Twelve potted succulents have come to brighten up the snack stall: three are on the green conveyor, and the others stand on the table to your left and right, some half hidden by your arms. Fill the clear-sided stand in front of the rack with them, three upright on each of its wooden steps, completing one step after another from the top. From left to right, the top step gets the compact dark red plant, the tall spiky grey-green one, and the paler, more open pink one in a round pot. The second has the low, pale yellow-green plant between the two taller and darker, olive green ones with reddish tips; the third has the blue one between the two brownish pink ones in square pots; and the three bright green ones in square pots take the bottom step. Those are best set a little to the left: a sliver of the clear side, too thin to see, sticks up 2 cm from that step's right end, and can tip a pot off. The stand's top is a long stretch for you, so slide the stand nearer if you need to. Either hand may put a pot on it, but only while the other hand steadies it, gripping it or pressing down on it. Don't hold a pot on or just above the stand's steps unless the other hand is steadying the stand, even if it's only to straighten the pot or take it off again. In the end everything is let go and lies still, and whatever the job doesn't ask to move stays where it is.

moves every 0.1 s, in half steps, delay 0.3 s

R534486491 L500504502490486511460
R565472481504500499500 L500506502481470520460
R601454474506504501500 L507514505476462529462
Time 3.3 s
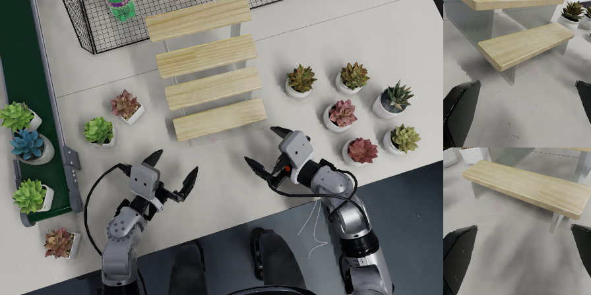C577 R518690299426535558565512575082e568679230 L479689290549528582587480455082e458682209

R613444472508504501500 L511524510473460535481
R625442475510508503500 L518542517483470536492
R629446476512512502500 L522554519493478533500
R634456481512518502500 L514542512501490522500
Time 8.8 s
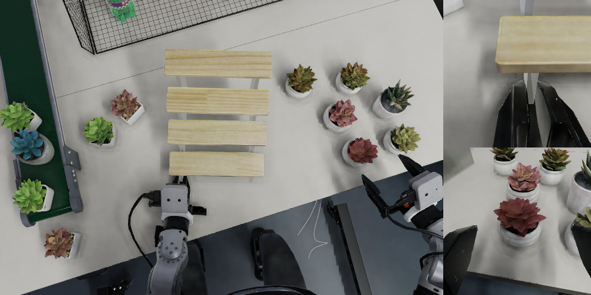C577 R578685286456534583589501546082e579670207 L479703285502542591600503497008e469684199

R492518515
R482536530
R474556543
R470568544
R472568542
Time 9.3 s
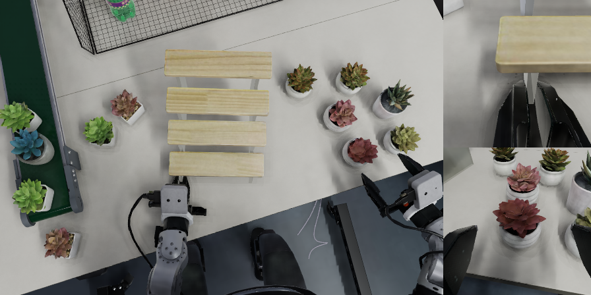C577 R577686288456533584589501546082e578671209 L479703284502542591600502497008e469684199

R471568536
R476556529
R479544521
R486526512498498502460
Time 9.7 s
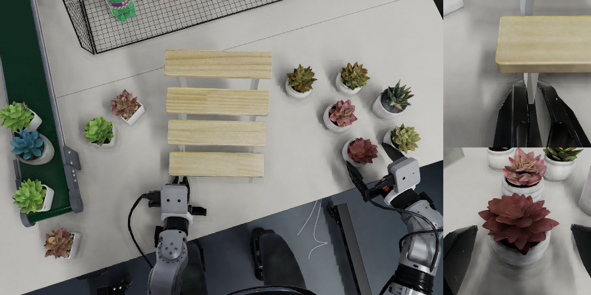C577 R573695295457533584589501546082e575675215 L479703284502542591600503497008e469684199

R489512505498498502460
R490504503498498502460
R490502503500496502460
R490500503500496500460
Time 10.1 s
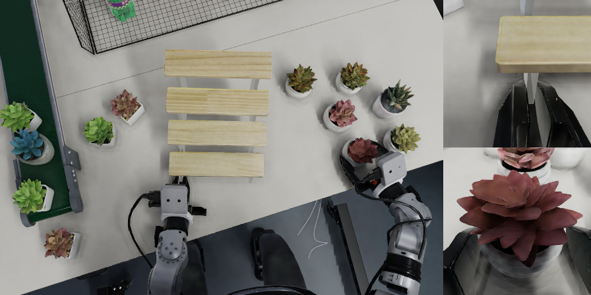C577 R572702299457534583589502545064e573677219 L479703284502542591600502497008e469684199

R490502503500496500460
R492502501
R494500501
hold
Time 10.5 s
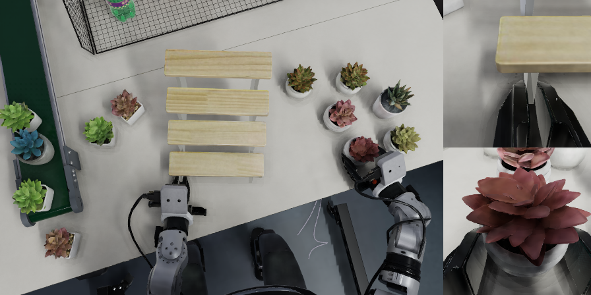C577 R571702299457534583589502546058e573677219 L479703284502542591600502497008e469684199

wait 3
R488468500500494500490
R476436499500488500490
R449398503502472502490
R428376506504460503490
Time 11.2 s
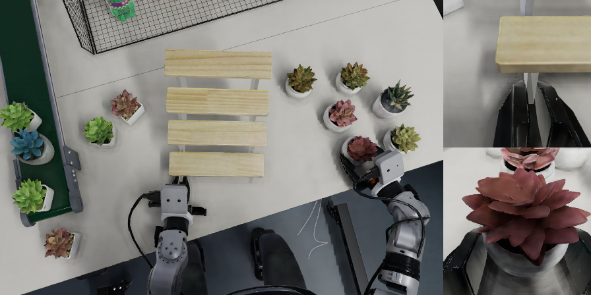C577 R570702299455535582588502547058e574677219 L479703284502542591600502497008e469684199

R411374512504460503490
R401380512503464505490
R392394519501474504490
R391404525499480504490
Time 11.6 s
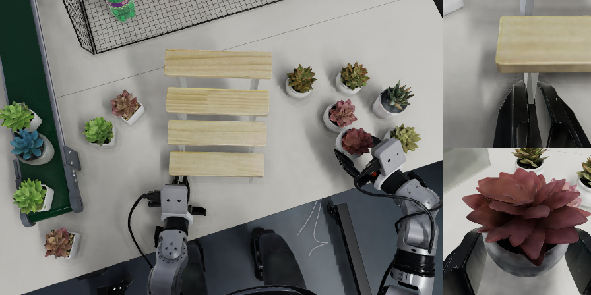C577 R561686300442536573579501562058e578673223 L479703284502542591600502497008e469684199

R389414529498488502490
R390422533496494501490
R386436536
R381446540494502499490
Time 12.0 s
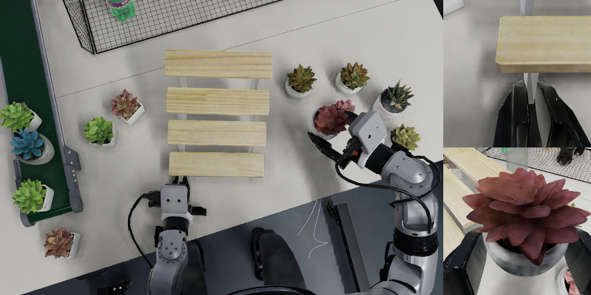C577 R542667304430533563567501574058e579668237 L479703284502542591600502497008e469684199

R378460547494504499490
R377470553494506497490
R378484562496506497490
R376488565499508496490
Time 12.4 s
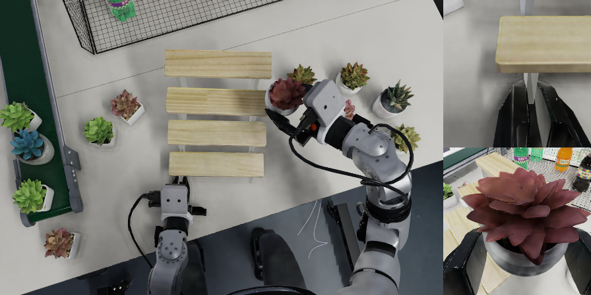C577 R520653311427533560564502577058e567663256 L479703284502542591600502497008e469684199

R377494567500508498490
R380494566502506498490
R403498557504506499490
R423498546504506499490
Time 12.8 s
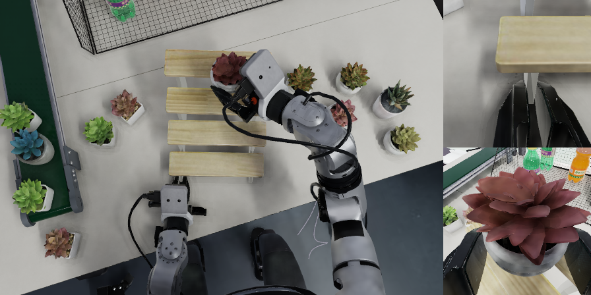C577 R497651320428536560565504576058e549656265 L479703284502542591600502497008e469684199

R458494528506504501490
R480488513506502501490
R493480505508500501490
R492478501508500501490
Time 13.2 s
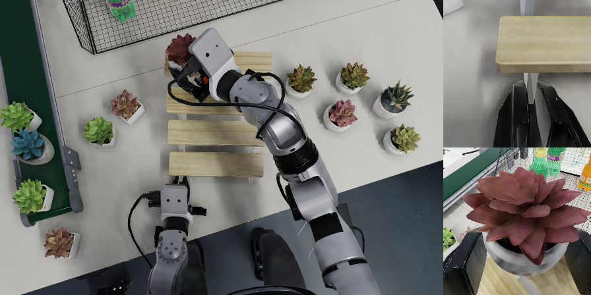C577 R481653328431538561568504574058e536649267 L479703284502542591600502497008e469684199

R492478501508500501490
R490476501508498501490
R490480499506498501490
R494486499
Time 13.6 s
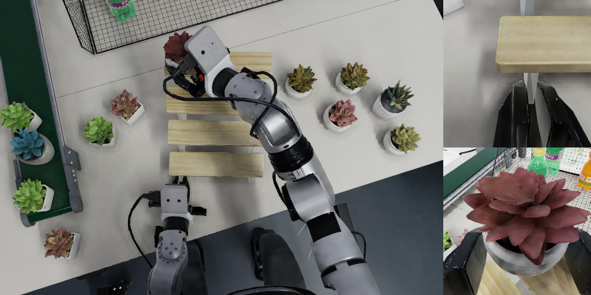C577 R481653329432538562568504573058e535648267 L479703284502542591600502497008e469684199

R498496500
hold
hold
hold
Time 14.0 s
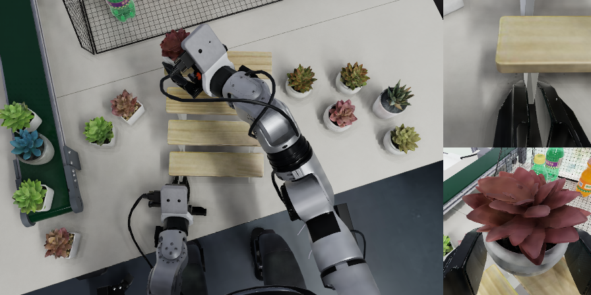C577 R480651329431536563568502573058e535647267 L479703284502542591600502497008e469684199

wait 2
R495512507
R488524512
R488534514
R488534512
R495528509
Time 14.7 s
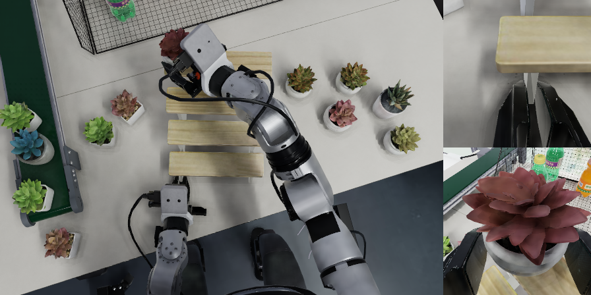C577 R479652330431536563568502573058e534647267 L479703284502542591600502497008e469684199

R497528506
R500516502502500500521
R500510500500500500521
R502510498498500500518
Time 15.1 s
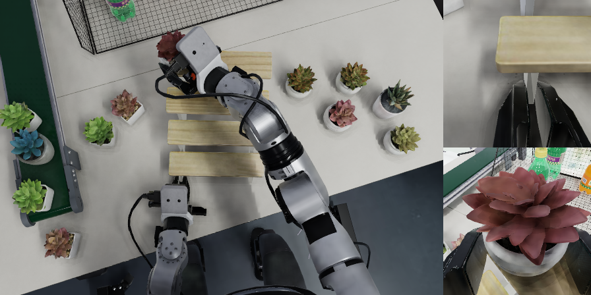C577 R477657332431536563568502573058e533647267 L479703284502542591600502497008e469684199

R500508498
R500506498
R500506498
R500506498
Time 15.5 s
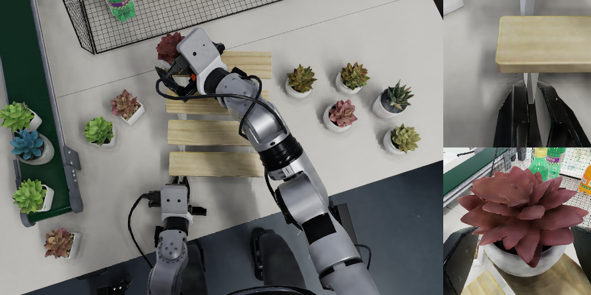C577 R477658332431535564568502573078e533648267 L479703284502542591600502497008e469684199

R514496488
R525486477
R537472467
R540466461
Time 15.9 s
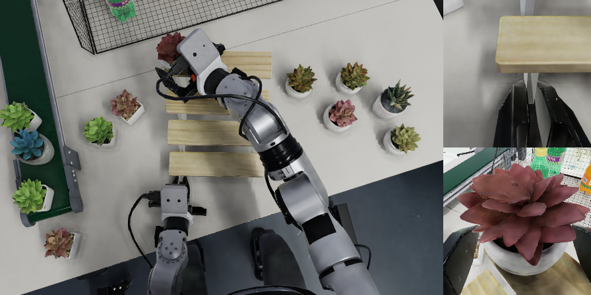C577 R477658332431535563568502573078e533649267 L479703284502542591600502497008e469684199

R568472459
R592480461
R616488462
R622492463
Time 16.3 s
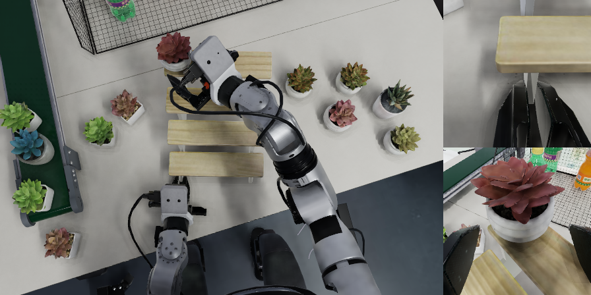C577 R486655326432536564569501573078e541654266 L479703284502542591600502497008e469684199

R628496466
R630498468499500504500
R629500472499502504500
R631500474500504502500
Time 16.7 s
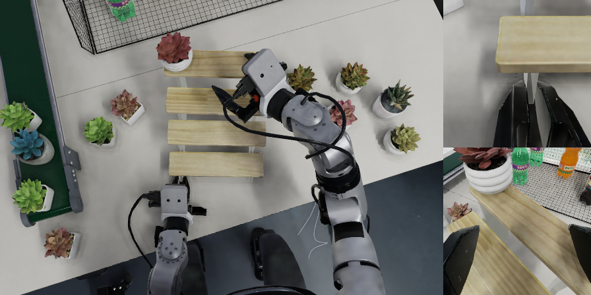C577 R508655320433537564569501572078e556659262 L479703284502542591600502497008e469684199

R633500476498510500500
R634500479496514499500
R636504483491522495500
R641510488487530492500
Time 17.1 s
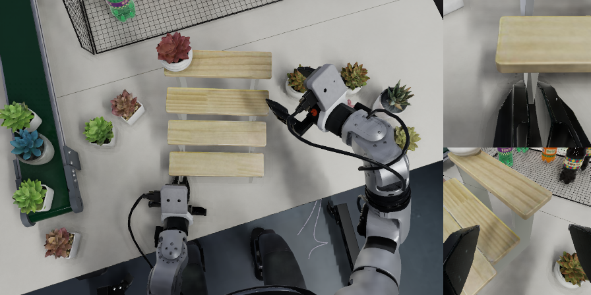C577 R532657315435540565571501570078e572660254 L479703284502542591600502497008e469684199

R643520490481540489500
R645532490477548489500
R645542488477550489500
R645550488479550491500
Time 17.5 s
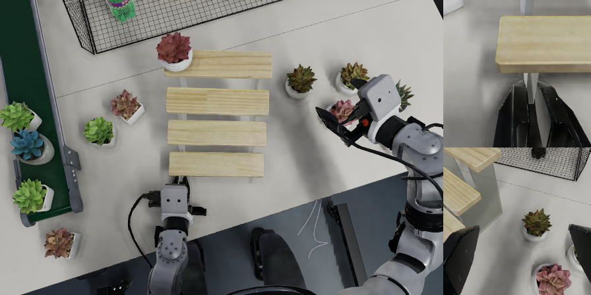C577 R554660312448549570581502559078e582657246 L479703284502542591600502497008e469684199

R641554486483546494500
R637554487489542494500e519492462
R619544487493534495500
R598534490496528497500
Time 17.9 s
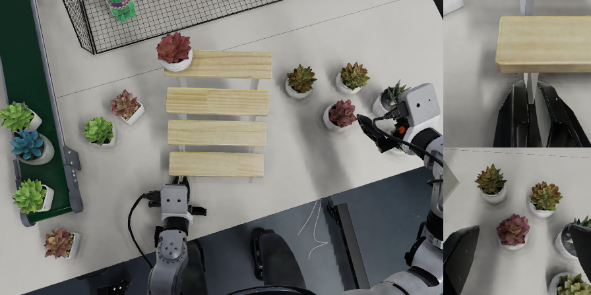C577 R574669310467561572592503539078e586655240 L479703284502542591600502497008e469684199

R559514496500516500500
R537502497500510498500
R523496497500506498500
R519496497
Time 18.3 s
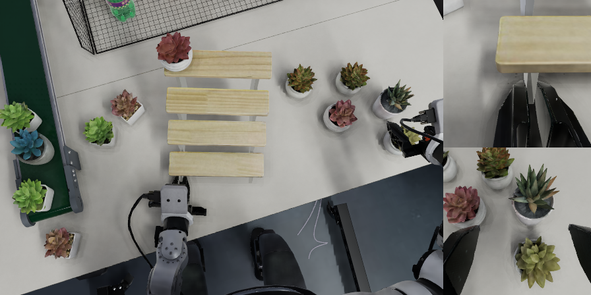C577 R592678308482566573598503521078e588655236 L479703284502542591600502497008e469684199

R517494496
R517494496
R512496498
R508498499
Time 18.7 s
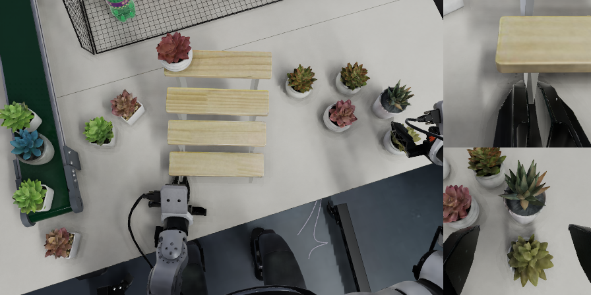C577 R593678308483566573598503520078e588655235 L479703284502542591600502497008e469684199

R504498499
hold
hold
hold
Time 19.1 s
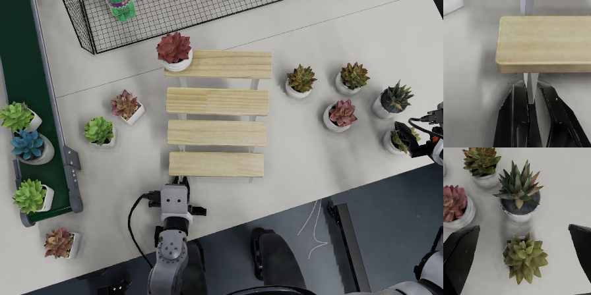C577 R594678308484566573598502519078e589654235 L479703284502542591600502497008e469684199

hold
R495520520
R491542537
R487566553
R486580555496502499500
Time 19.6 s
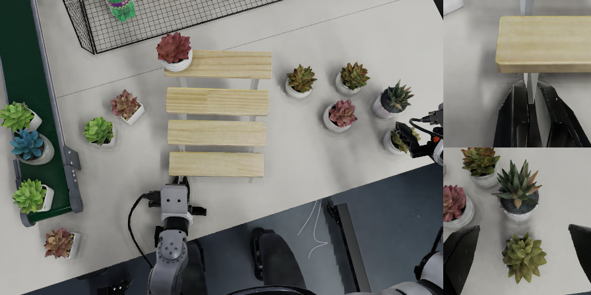C577 R594678308485566574598502519078e588655236 L479703284502542591600502497008e469684199

R487580553
R487576551
R491560537
R492548525
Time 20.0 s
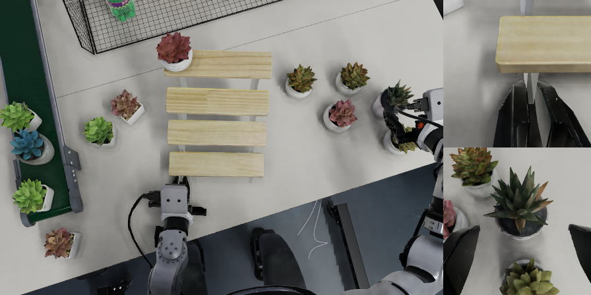C577 R592687317484565575598503518078e584657243 L479703284502542591600502497008e469684199

R494530511498498498460
R491516505498498498460
R492506503500496498460
R490504503498496498460
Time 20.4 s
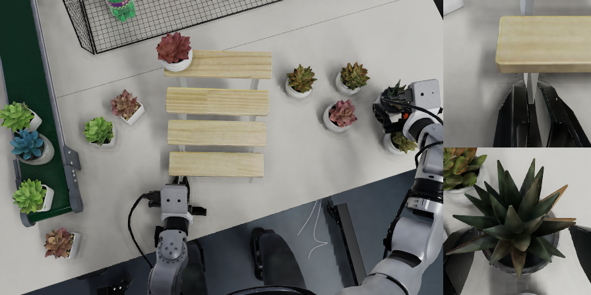C577 R591696324486565574599503516065e579658250 L479703284502542591600502497008e469684199

R490504503498496500460
R490504503498498500460
R492504501
R494504499
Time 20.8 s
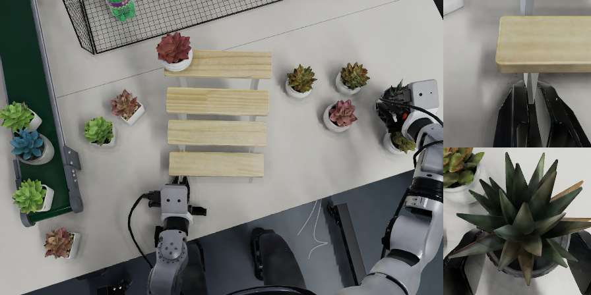C577 R591696324486565575599502517060e578658250 L479703284502542591600502497008e469684199

R496504499
R498504500
R498504498
R498504498
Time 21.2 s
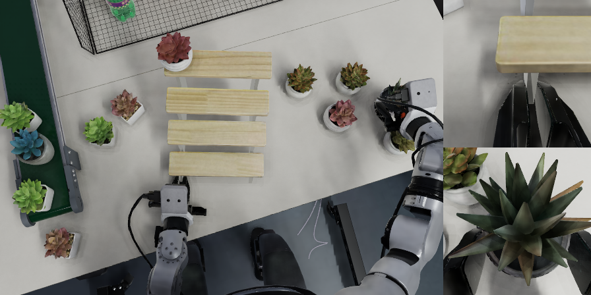C577 R591696324486565574598501517060e578658250 L479703284502542591600502497008e469684199

hold
hold
hold
hold
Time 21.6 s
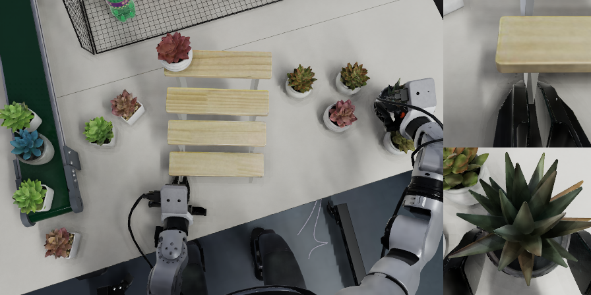C577 R590696324486565574598501518060e578658250 L479703284502542591600502497008e469684199

hold
R492472499500492502490
R484444500500484500490
R457406504502460498490
R438374513508442497490
R417372513507442497490
R410392506503450496490
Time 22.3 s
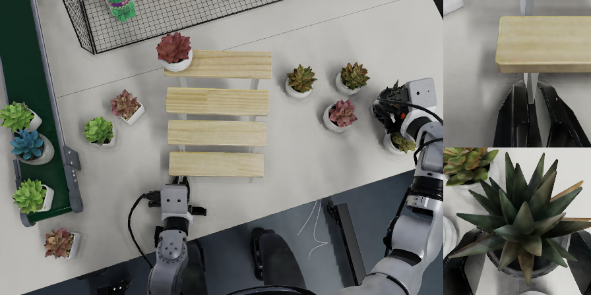C577 R588693323480568571597504523060e579656251 L479703284502542591600502497008e469684199

R403404502501462496490
R398402506505468497490
R398404506505476497490
R396408506505480497490
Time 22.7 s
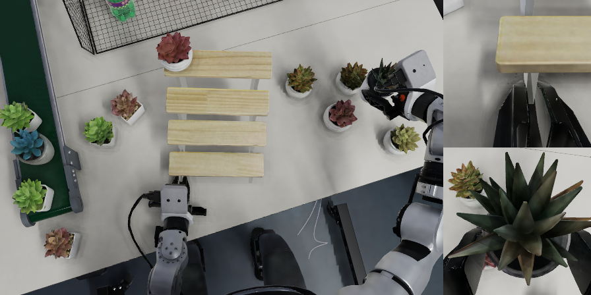C577 R572673325457566562585504553060e579647255 L479703284502542591600502497008e469684199

R390416505503482496490
R388422504503486496490
R384434504503488496490
R383442502503492496490
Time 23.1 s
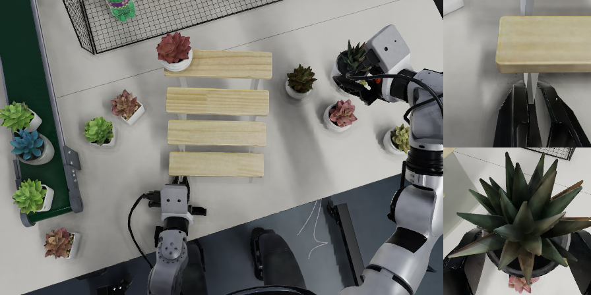C577 R550656326447565555574504567060e572639262 L479703284502542591600502497008e469684199

R381452501505494497490
R381458501
R383468502504500499490
R387472502
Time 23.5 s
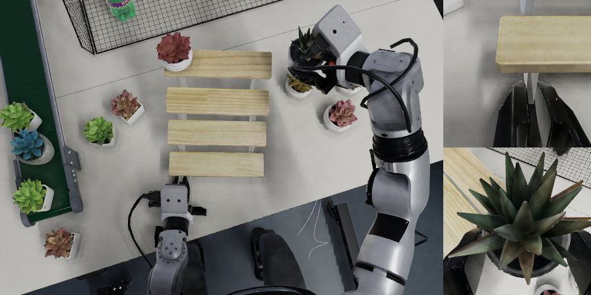C577 R527647325444566549568504573060e560633267 L479703284502542591600502497008e469684199

R409478503506502501490
R429480504508504501490
R467480507508504501490
R487476508510502501490
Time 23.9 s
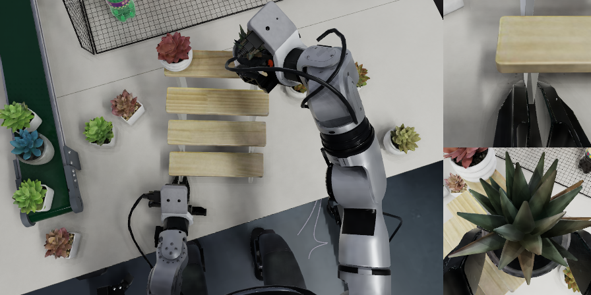C577 R506646324443568547567505574060e546630270 L479703284502542591600502497008e469684199

R503474510510502501490
R499474508510500501490
R499474508510500501490
R499474508510500499490
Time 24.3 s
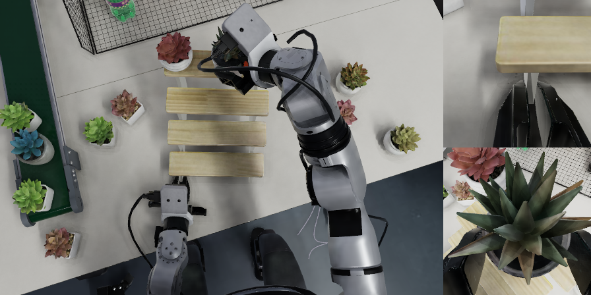C577 R502647324444568548568505573060e541629270 L479703284502542591600502497008e469684199

R499480504508500499490
R500488502
R500494502
hold
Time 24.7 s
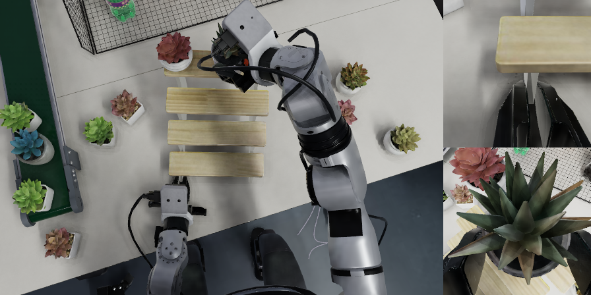C577 R502644325444566550569503573060e541628269 L479703284502542591600502497008e469684199

hold
hold
hold
R491512509
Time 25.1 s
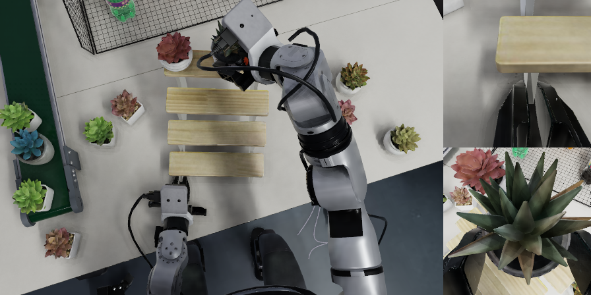C577 R501643325444566551569502573060e540628269 L479703284502542591600502497008e469684199

R479522517
R475534523
R475536523
R483534518
R488530510
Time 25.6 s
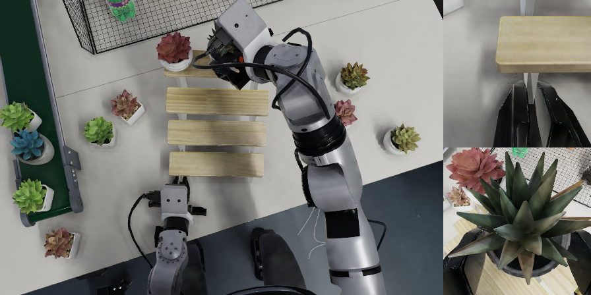C577 R499646327445566551569501573060e539628269 L479703284502542591600502497008e469684199

R495516505502498502521
R498510502500498502521
R498508500498498502518
R498504500
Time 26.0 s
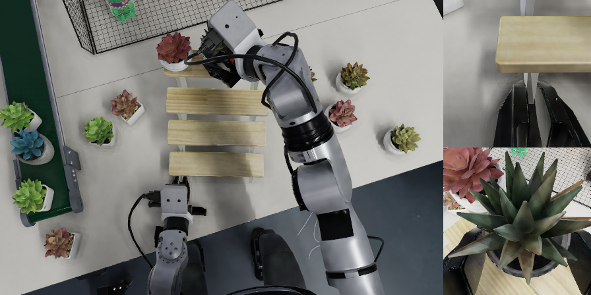C577 R497651330445566551569501573061e536629269 L479703284502542591600502497008e469684199

R498504498
hold
hold
R514486486
